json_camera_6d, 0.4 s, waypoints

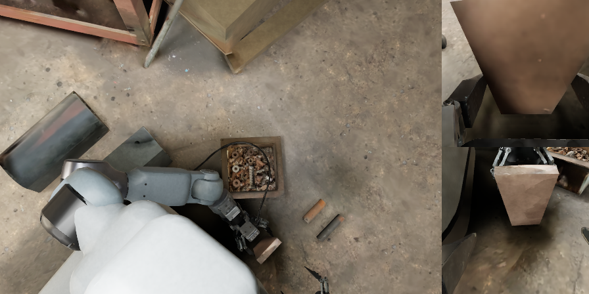R 215 394 1266, -59 -54 60, 73 -68 10, 100. L 139 318 1349, 61 68 39, -71 70 -11, 78. Camera 1455, 0 -17 -98
{"right": {"position": [0.215, 0.394, 1.266], "rotation": [-0.356, -0.496, -0.792, 0.725, -0.681, 0.101], "gripper": 0.100}, "left": {"position": [0.139, 0.318, 1.349], "rotation": [0.348, 0.214, -0.913, -0.709, 0.697, -0.107], "gripper": 0.078}}

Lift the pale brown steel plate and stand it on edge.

{"right": {"position": [0.215, 0.393, 1.266], "rotation": [-0.348, -0.508, -0.788, 0.729, -0.675, 0.113], "gripper": 0.101}, "left": {"position": [0.143, 0.322, 1.348], "rotation": [0.287, 0.162, -0.944, -0.717, 0.690, -0.100], "gripper": 0.036}}
